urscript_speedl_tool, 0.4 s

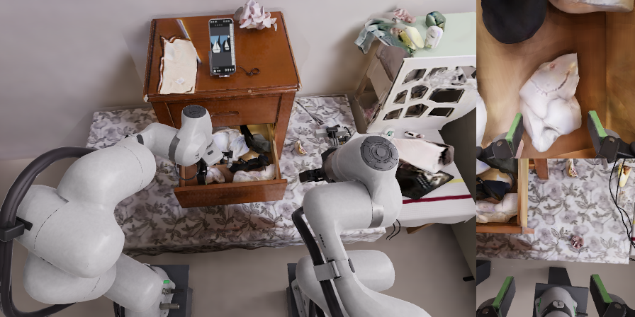R 237 774 364, -4 95 31, 99 0 13, 90. L -139 999 481, -2 99 -12, -4 -12 -99, 80. Camera 1187, -1 87 48, 100 1 0

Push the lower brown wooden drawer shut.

speedl(in_tool([0.000, 0.000, 0.000, 0.00, 0.00, 0.00]), a=5) # right
rq_move(1) # right
speedl(in_tool([0.000, -0.001, -0.001, 0.00, 0.00, -0.01]), a=5) # left
rq_move(187) # left
